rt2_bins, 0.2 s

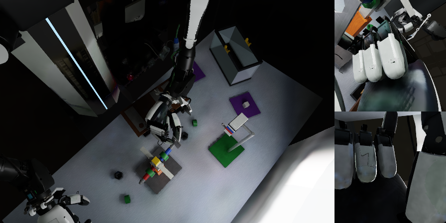R 411 -292 74, 35 69 -63, -89 45 0, 42, tips 39 101 69, 40 35 75, 23 74 8, 39 72 -5, 53 72 -17. L 430 79 122, 75 -17 -64, -18 -98 5, 1, tips 32 -87 67, 31 -58 69, 19 -74 9, 32 -73 -5, 47 -73 -20. Camera 541 -50 857, -27 23 -93, 65 76 0

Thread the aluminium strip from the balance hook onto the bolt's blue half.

0 128 128 128 128 128 128 127 128 128 128 128 128 128 128 128 128 128 128 128 128 128 128 127 128 128 128 128 128 255 128 128 128 128 128 128 128 128 128 128 128 128 128 128 128
